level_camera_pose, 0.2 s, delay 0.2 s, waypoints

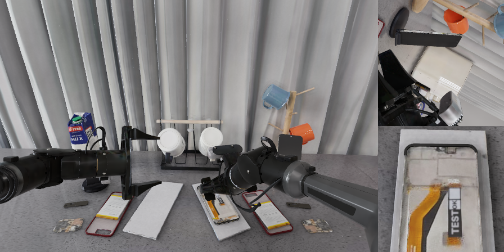R 94 390 487, -18 77 62, 96 0 28, 88. L -87 284 458, 84 24 48, -4 -87 50, 99. Camera 476, 0 39 92, 100 0 0
R523598372482577562596500528088 L478571365584524548496413550099

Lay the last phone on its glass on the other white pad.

R523594371482576563596500528089 L478571365585524547496414550099
